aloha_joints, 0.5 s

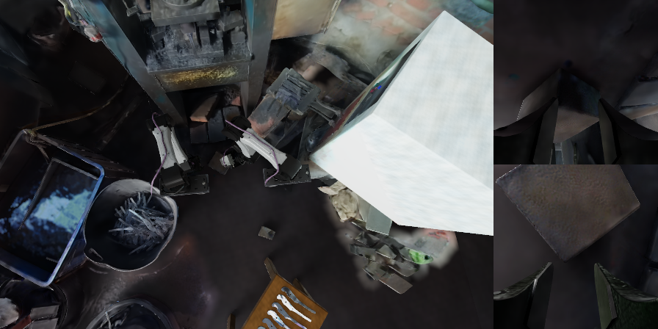R joints 45 183 56 68 -29 -59, 170 17 102, -1 66 -75, 93 28 23, 46. L joints 15 192 45 70 8 -86, 168 215 91, 25 -7 -96, 95 18 24, 44. Camera -92 -2 1323, 18 -6 -98, -10 -99 4
[0.270, 3.345, 0.782, 1.225, 0.138, -1.492, 0.51, 0.782, 3.194, 0.985, 1.184, -0.499, -1.028, 0.52]

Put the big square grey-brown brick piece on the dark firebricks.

[0.226, 3.459, 0.925, 1.186, 0.141, -1.378, 0.52, 0.771, 3.244, 1.049, 1.120, -0.511, -1.047, 0.51]
